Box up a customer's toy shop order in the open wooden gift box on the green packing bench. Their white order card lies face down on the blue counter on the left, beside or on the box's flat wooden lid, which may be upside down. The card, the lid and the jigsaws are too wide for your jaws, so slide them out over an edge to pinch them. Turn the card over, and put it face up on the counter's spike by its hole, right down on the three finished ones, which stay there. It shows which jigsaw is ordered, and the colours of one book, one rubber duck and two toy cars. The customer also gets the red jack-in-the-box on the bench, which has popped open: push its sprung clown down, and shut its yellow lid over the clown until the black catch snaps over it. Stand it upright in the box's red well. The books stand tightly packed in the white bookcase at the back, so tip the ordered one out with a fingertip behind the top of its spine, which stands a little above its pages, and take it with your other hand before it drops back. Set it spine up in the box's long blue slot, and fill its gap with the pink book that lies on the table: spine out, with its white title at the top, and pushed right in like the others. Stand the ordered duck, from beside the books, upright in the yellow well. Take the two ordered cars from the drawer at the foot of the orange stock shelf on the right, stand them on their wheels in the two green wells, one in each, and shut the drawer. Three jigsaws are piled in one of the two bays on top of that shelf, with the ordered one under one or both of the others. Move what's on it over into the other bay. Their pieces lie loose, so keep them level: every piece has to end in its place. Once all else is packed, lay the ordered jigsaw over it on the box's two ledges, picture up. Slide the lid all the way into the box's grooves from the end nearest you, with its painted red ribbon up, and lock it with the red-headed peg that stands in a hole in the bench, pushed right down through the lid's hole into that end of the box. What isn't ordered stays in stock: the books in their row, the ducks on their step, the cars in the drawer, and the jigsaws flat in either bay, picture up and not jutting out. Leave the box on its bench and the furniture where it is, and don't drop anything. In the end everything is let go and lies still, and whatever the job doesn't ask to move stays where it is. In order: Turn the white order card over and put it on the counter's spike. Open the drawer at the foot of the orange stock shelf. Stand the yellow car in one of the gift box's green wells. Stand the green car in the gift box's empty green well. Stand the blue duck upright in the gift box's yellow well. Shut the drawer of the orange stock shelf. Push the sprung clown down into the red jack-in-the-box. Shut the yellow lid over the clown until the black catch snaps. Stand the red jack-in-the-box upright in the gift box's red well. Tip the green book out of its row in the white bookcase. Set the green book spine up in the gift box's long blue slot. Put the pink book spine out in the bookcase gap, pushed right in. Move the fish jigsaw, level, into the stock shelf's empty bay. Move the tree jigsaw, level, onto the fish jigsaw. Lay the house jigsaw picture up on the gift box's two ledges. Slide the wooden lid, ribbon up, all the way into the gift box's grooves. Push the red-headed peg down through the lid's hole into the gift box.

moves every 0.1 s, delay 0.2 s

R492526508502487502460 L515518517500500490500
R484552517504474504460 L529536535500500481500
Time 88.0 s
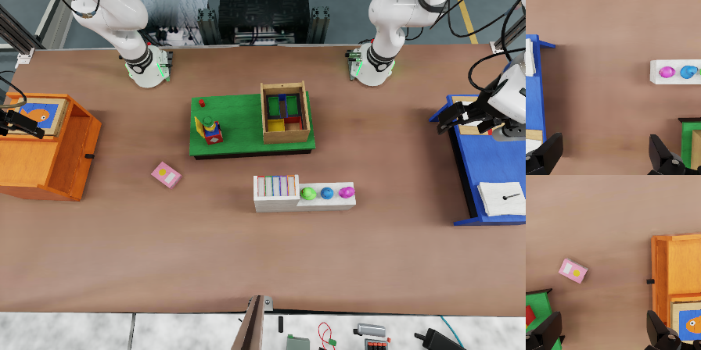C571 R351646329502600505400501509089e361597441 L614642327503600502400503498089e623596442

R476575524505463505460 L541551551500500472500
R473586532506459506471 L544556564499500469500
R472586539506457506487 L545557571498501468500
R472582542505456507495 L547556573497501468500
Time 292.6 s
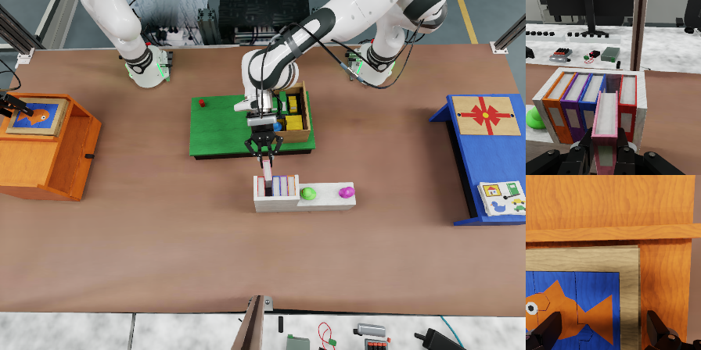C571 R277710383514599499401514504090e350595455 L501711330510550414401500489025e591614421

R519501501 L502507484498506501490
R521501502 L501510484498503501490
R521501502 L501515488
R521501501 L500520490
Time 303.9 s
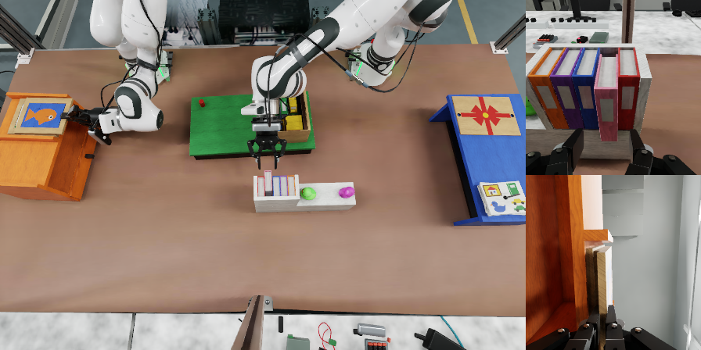C571 R314708381400500504500400499009e418618448 L502720332502556417400499497052e592615419

R500485500 L500501501500500500460
R500479501 L500501501500500500460
R501476502 L499500500500500500465
R502474500503501499491 L499500500500500500479
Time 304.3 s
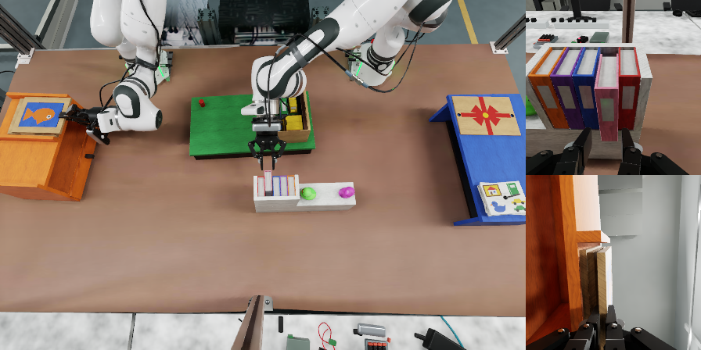C571 R314706380400500504500400501009e417617450 L502721332502556417400499497028e592615419

R502473498504501498491 L499500500500500500490
R501482483504501498491
R499492470504502498491
R499499463504502499491
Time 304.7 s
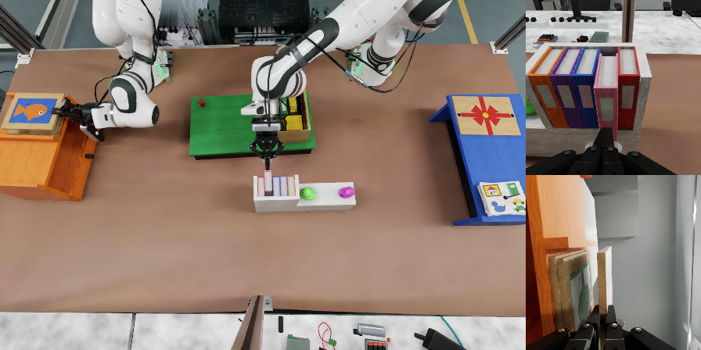C571 R314697379400499503501400503009e416615454 L502721332502556417400499497000e592615419

R498500454504503499491 L501500495
R497501448504502500491 L501500490
R496499449503502501491 L501500488
R496499447503502502491 L500501486
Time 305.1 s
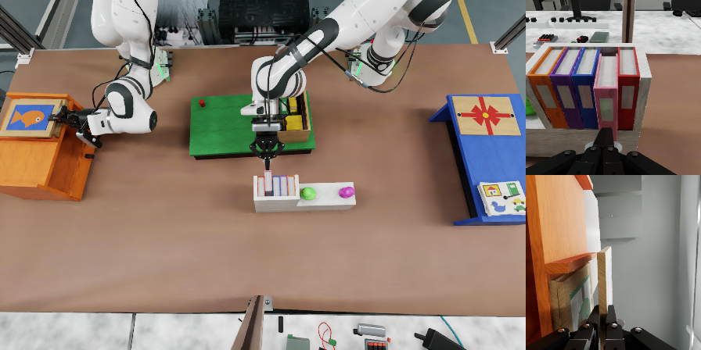C571 R314697369400502504498400502009e414615448 L502720331503556417400499496000e592615419

R496499445503501503491 L499501485
R497500448504501503491 L498501485
R498501450503501503491 L497501485
R498502455503502503491e516537466 L497501487
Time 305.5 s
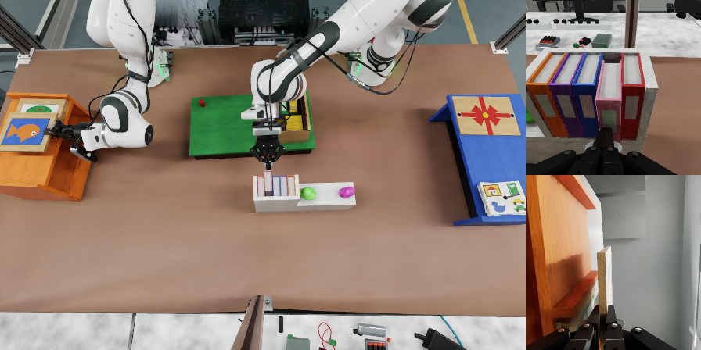C571 R313697355400503504497400502009e414618438 L503720327504555417400500495000e592616418

R499503461503503502491e514536470 L497501488
R499504466503503502491 L497501489
R499505471502503502491 L497501490
R499508477502503501491 L498501493
